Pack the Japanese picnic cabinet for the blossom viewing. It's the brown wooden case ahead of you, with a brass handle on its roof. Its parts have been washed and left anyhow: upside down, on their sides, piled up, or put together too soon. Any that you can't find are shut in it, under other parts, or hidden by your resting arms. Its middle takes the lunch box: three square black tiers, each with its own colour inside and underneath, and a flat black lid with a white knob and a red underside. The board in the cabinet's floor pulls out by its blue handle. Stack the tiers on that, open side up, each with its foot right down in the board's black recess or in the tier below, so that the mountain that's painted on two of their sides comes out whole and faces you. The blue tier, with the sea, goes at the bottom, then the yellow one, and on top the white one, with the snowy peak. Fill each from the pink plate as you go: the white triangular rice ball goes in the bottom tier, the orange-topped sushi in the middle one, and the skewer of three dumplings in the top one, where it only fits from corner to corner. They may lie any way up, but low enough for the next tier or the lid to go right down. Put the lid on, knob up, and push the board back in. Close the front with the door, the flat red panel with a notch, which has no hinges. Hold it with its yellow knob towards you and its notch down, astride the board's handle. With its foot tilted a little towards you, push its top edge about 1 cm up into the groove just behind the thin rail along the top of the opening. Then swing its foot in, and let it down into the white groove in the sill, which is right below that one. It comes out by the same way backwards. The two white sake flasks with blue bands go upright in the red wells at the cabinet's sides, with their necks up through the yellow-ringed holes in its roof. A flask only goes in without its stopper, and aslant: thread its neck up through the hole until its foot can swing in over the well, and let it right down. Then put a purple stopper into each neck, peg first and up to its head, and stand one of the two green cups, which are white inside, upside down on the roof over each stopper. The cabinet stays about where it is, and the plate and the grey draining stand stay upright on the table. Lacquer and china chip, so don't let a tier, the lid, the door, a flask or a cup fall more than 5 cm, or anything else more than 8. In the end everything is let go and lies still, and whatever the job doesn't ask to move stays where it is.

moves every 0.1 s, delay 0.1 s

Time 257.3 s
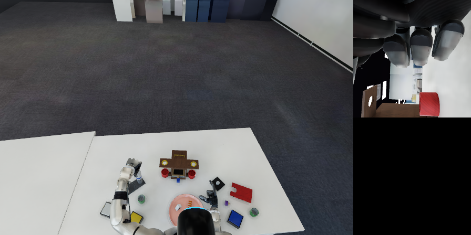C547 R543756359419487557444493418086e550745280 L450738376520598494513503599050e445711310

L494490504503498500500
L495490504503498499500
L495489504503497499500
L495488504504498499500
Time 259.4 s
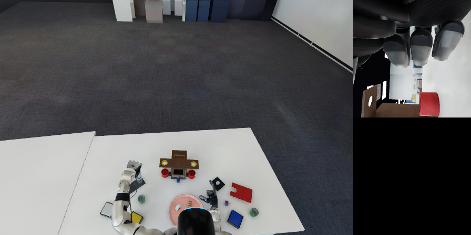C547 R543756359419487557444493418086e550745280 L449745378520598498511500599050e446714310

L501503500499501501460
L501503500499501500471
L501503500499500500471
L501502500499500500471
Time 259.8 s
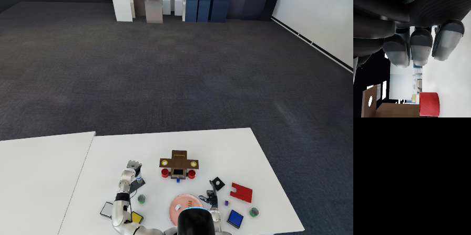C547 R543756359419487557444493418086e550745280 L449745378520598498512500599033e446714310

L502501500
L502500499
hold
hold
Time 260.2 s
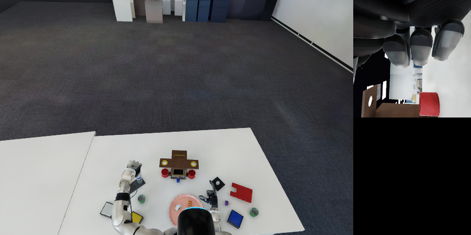C547 R543756359419487557444493418086e550745280 L449745378520598497511500599033e446714310

hold
hold
L500496500
L500494500
L500488500
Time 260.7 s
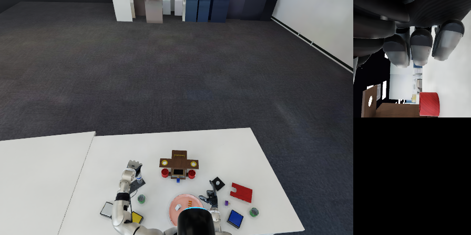C547 R543756359419487557444493418086e550745280 L450745378519598496511501599033e446714310

L500483501
L500478502
L500476502
L500476502
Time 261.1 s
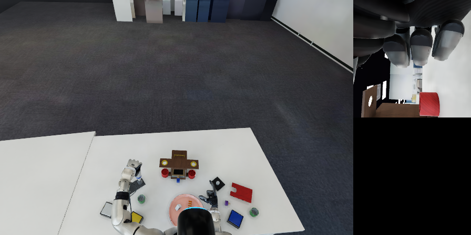C547 R543756359419487557444493418086e550745280 L450741377519598495511503599033e446712310

L500477501
L500479501
L500480502
L500483502
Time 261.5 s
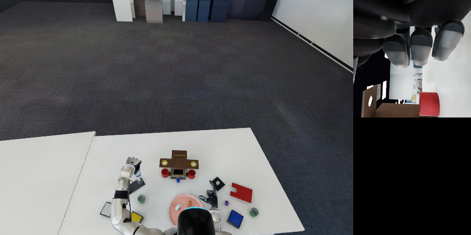C547 R543756359419487557444493418086e550745280 L450735377519598495511503599033e445710311

L499485502
L498486501
L499486502
L507483499501501494490
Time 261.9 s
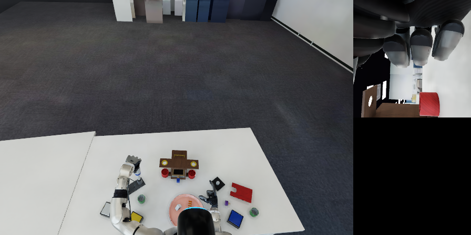C547 R543756359419487557444493418086e550745280 L450731377519598495512503599033e445708311

L514480496500503488490
L527483491498506478490
L537487487496508471490
L543490484495510466490
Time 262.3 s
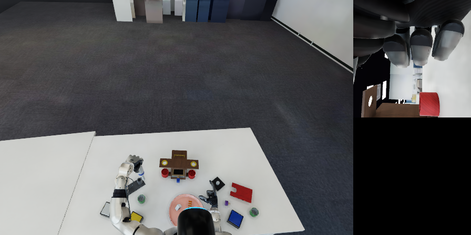C547 R543756359419487557444493418086e550745280 L456728375535593490516504599033e445709311

L544490482494510464490
L543487480495510464490
L542485479494509464490
R499486500505492500500 L541482477494509464490
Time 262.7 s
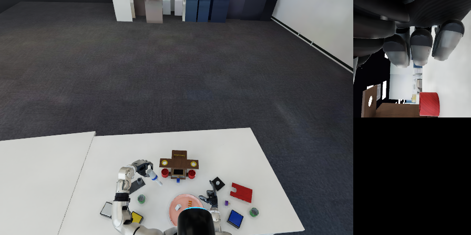C547 R543756359419487557444493418086e551745280 L471727368568570477528504596033e446715310

R497472500510485501500 L540480476493509464490
R492454498517477501487 L539479475492509464490
R487443495520473501487 L538479475492508465490
R481439494522472501483 L537479475490507465490
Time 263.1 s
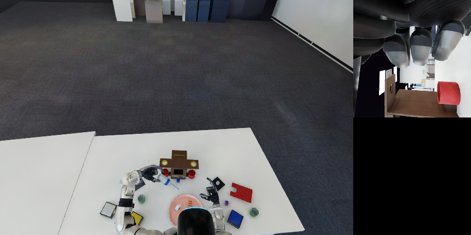C547 R541746359409481537462504408077e555745282 L486723360587532464539499592033e449723306

R476439494522473502488 L536479476489506465490
R479444495521472503484 L533481479489504467490
R484448496520470504488 L529483482489502470490
R491451495520470503500 L524485487489501473490
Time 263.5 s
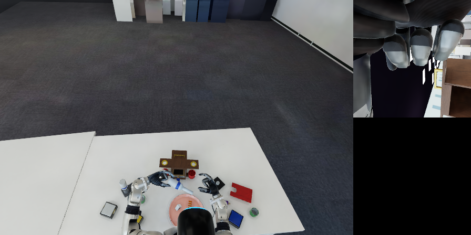C547 R533725357403475497495529405053e560743290 L499718352590490457542494590033e454732302

R496453493520471503500 L521487490489500475490
R494463490516480502500 L518489493489499476490
R490473488511487502500 L518490494488498476490
R489484489506494501500 L517491497487497476490
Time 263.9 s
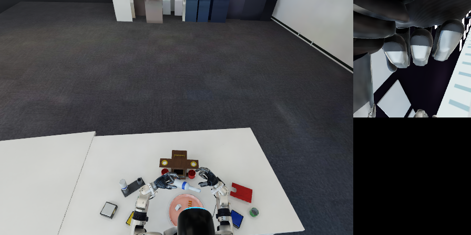C547 R530711355410477462523549416050e562740302 L506715350582457463538494592033e461739298

R489487491504497501500 L516491498487497477490
R494491496 L514492499487497479490
R498495499 L513493500488497480490
R500497501 L511495499490498484490
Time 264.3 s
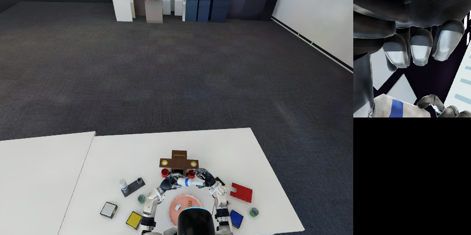C547 R526708352412478457526553419050e562740302 L510712350569431477531499595033e470743294

R501497501 L509496499493499488490
R501497501 L506497498496501494490
R501497501 L505497497499502497490
R501498501 L504497496
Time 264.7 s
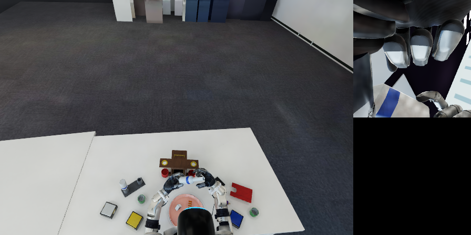C547 R526707352412478457526552419050e562740302 L512712351561422485528503596033e475745292

L504497496
L504497496
L504497496
L503497497
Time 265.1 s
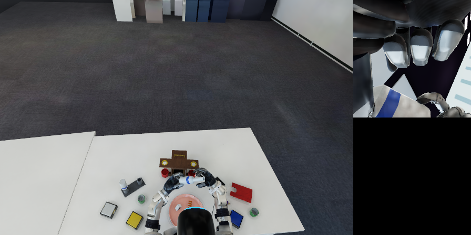C547 R526707352412478457526553419050e561740303 L512712351560422484529503596033e475745292

L502498498
hold
hold
hold
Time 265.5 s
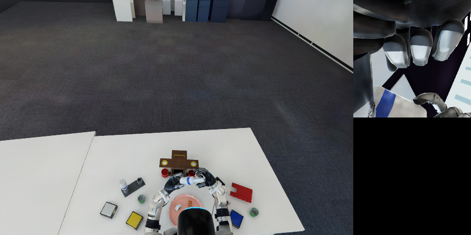C547 R527707352412478458526553419050e561740303 L513711350560421483530502595033e475745292

hold
R492498496501500500500
R485496493502501501500
R482495491
R483496492501501500500
R487498494
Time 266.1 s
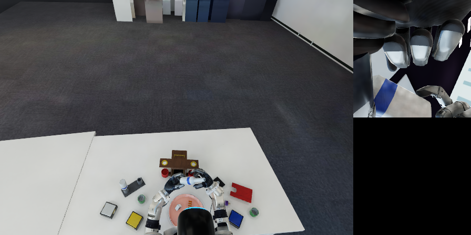C547 R522706350412478458524555420050e560741302 L513711350560421483530502595033e475745292

R489499495
R493500497
R495500498
R497501499500500500460
